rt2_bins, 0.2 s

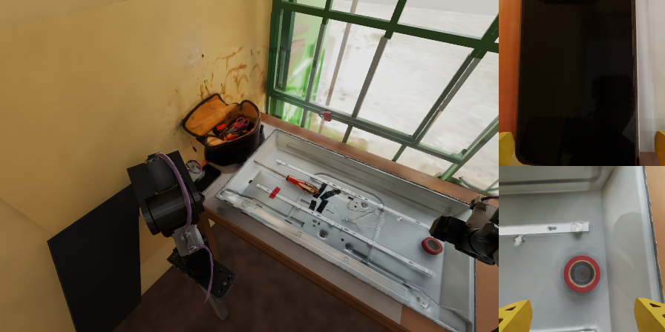R 399 -312 142, 58 -3 -81, -3 -100 1, 66. L 179 458 20, 49 13 -86, -4 -98 -18, 92. Camera -119 4 722, 56 36 -75, 54 -84 0

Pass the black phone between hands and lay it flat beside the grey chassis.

0 128 128 128 128 128 128 73 128 131 127 124 128 128 0
